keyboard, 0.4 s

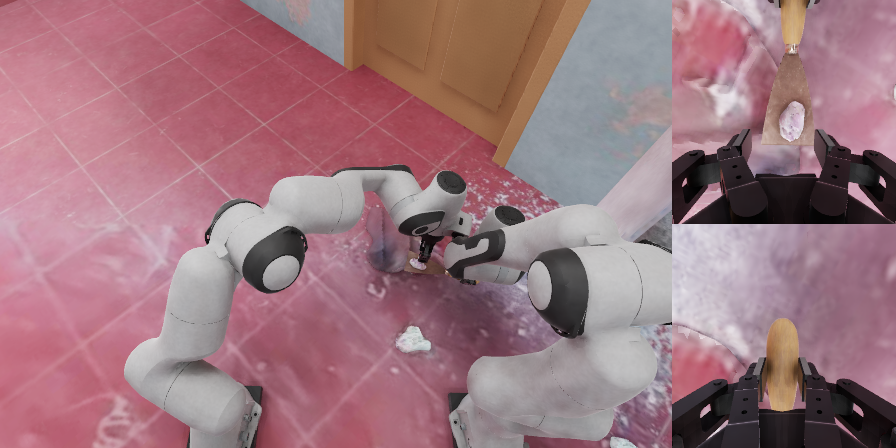R 373 1112 518, -5 100 1, -30 -1 -95, 27. L 243 1043 568, -1 100 3, -30 2 -96, 56. Camera 1191, -1 85 53, 100 1 0

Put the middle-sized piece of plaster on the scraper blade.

R> x27 L> f1
